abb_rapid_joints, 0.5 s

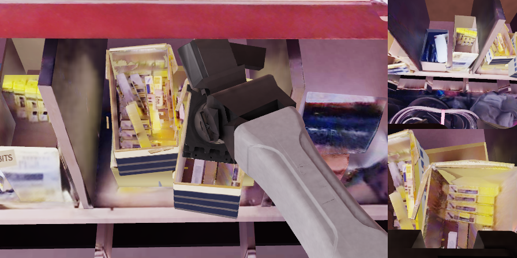R joints 20 150 139 -49 5 28, 553 -44 125, 50 9 -86, -12 -98 -17, 19. L joints -1 72 71 -42 -1 -1, 333 247 313, 73 0 -69, 0 -100 0, 73. Camera 153 0 829, 53 -4 -84, -7 -100 1
T_ROB_R: MoveAbsJ [20.0,149.5,139.2,-49.3,5.2,28.0], vmax, fine, tool0;
T_ROB_R: g_MoveTo 19.5;
T_ROB_L: MoveAbsJ [-0.7,72.4,70.6,-41.6,-0.6,-0.8], vmax, fine, tool0;
T_ROB_L: g_MoveTo 73.1;

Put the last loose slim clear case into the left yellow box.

T_ROB_R: MoveAbsJ [20.0,151.2,139.2,-49.2,3.3,28.2], vmax, fine, tool0;
T_ROB_R: g_MoveTo 20.7;
T_ROB_L: g_MoveTo 73.7;
